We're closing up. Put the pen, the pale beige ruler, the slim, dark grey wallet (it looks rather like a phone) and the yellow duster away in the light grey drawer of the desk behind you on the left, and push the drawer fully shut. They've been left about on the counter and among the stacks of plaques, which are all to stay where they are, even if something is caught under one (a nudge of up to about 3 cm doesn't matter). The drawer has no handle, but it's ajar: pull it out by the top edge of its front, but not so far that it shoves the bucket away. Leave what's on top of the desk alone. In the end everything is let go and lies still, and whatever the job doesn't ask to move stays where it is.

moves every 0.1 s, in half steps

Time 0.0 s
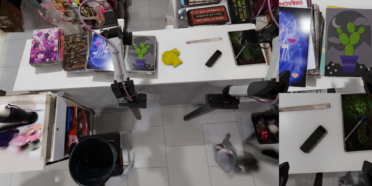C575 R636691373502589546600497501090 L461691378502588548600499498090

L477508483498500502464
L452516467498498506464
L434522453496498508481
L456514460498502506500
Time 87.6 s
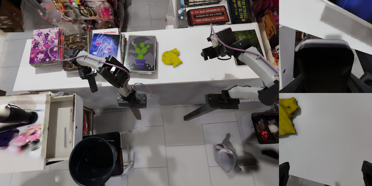C575 R594718371487588545595498531089 L405732338489599492593513533042

L448532457496514504490
L444530457496514504490
L433536448496514504490
L444528455496512506490
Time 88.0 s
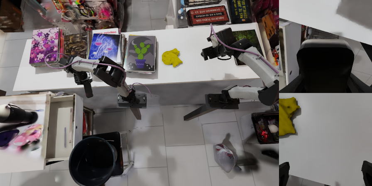C575 R594718371487588545595498531089 L396738329489599491595513529042

L440522459498514508490
L434518459498514508490
L424524450498512508490
L436518459498510508490
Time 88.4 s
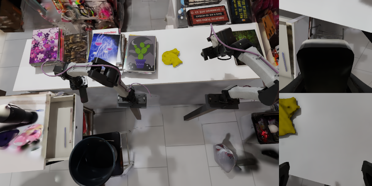C575 R594718371487588545595498531089 L388742323488599491596514526042

L436516463500512508490
L432516460500514508490
L420520452500512508490
L436518459498510508490
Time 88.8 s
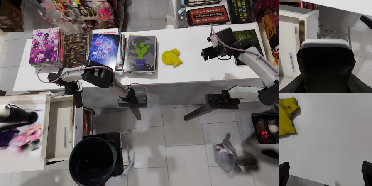C575 R594718371487588545595498531089 L377746315486598490596516522042

L438518463500510508490
L436518461500512508490
L424522452500512508490
L438518459500510506490
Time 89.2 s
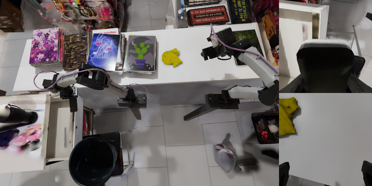C575 R594718371487588545595498531089 L369750308484598490597517518042

L440518461500510506490
L438518461500512506490
L428524452500512506490
L444522459500508504490
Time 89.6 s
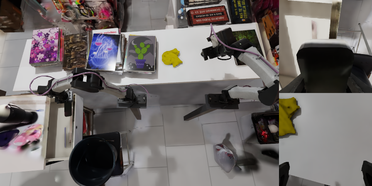C575 R594718371487588545595498531089 L359753301482598490597519515042

L444524459500508504490
L442526461500510504490
L432530454502510506490
L454526462502508504490
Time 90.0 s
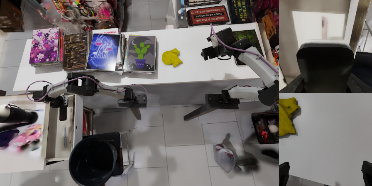C575 R594718371487588545595498531089 L350757295481598490597520512042

L460538466500508502490
L457548472500508502490
L449556473502508504490
L459572476502506504490
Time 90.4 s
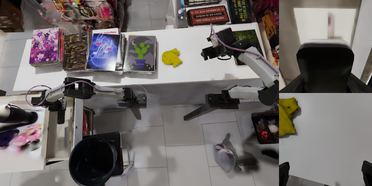C575 R594718371487588545595498531089 L344765290481598490598520509042

L467580476
L469584482
L471560488502502506490
L468558490501502510490
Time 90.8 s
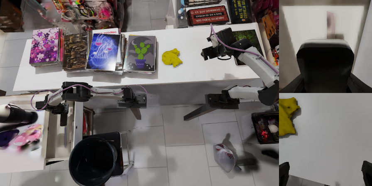C575 R594718371487588545595498531089 L342778288482598491598518508042

L467560488501500514490
L461574486499500516490
L471562488499500512490
L471568488499500516490
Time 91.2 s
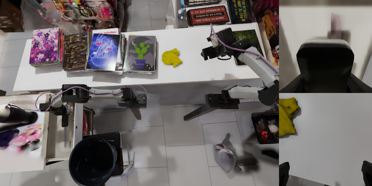C575 R594718371487588545595498531089 L339788287479597490597522507042

L463566488499500524490
L461564488499500528490
L468574490501500526490
L474576493501500524490
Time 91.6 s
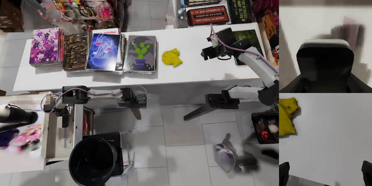C575 R594718371487588545595498531089 L335796287470595489595531507042

L474558493501500522490
L476540493499500518490
L480520493499500514514
L486510493499500510513
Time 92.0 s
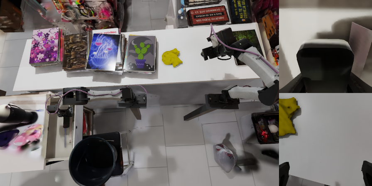C575 R594718371487588545595498531089 L332804286463592489592538507049

L492508496502500506509
L498510496
L500512496
L500510496
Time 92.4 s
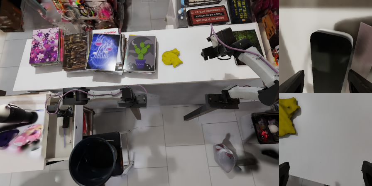C575 R594718371487588545595498531089 L331803286462592489592539507054

L512484497502500492500
L524454501503500482500
L534430504503500476500
L530398506503502478500
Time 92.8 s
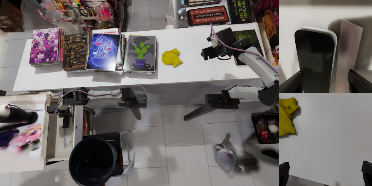C575 R594718371487588545595498531089 L336803286471595490595530508054

L522370505501502484500
L514358503501500488500
L516360505501500490500
L524372505500500492500
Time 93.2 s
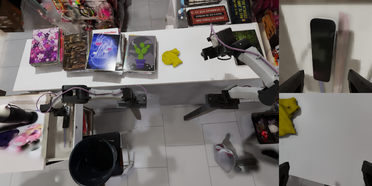C575 R594718371487588545595498531089 L338787286475596491596525508054

L530384508500500492500
L528410507500500494500
L528422507
L526432507
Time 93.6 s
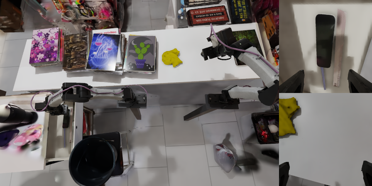C575 R594718371487588545595498531089 L339776287477597491597524508054

L528436509
L524436507
L520438507
L518444507
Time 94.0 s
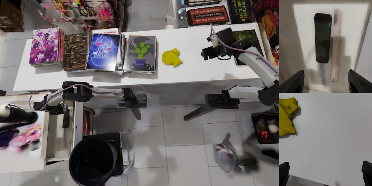C575 R594718371487588545595498531089 L341772287478597491597523508054

L518448509
L518450509
L518448509
L516448507
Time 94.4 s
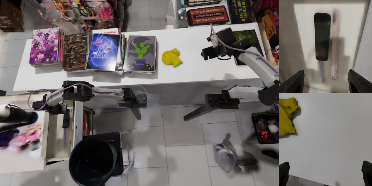C575 R594718371487588545595498531089 L342769287478597491597523508054

L514454507
L512460507
L512464507
L510466507
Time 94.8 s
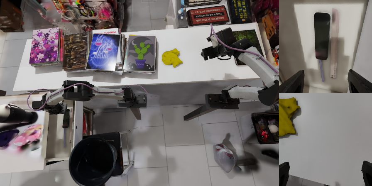C575 R594718371487588545595498531089 L342768287478597491597522508054

L510466507
L510464507
L508468504
L504478502
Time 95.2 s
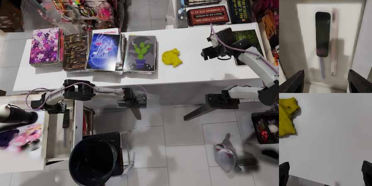C575 R594718371487588545595498531089 L343763287477597491597523508054

L504496502
L506508502
L504510502
L500506500
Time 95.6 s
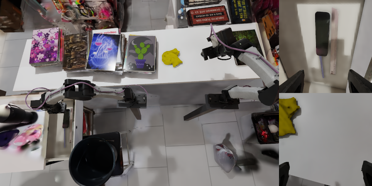C575 R594718371487588545595498531089 L344763287478597491597523508054

L498506500
L498506500
L498504500
L498504500
L498504500
L498504500
L498504500
L521494517500500498526
L544484534502502498526
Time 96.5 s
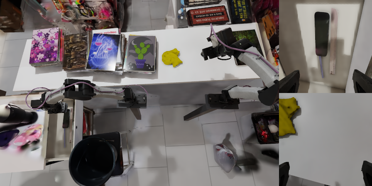C575 R594718371487588545595498531089 L345764288479597491597521508072

L566474549502502496514
L544458540
L532442536502500508500
L540446536504498508500
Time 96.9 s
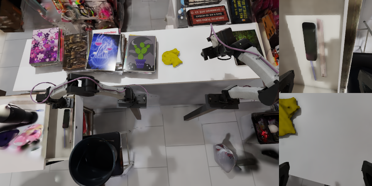C575 R594718371487588545595498531089 L353761295482598492598519506079

L562454543
L548462537
L542460540504500504500
L546460540
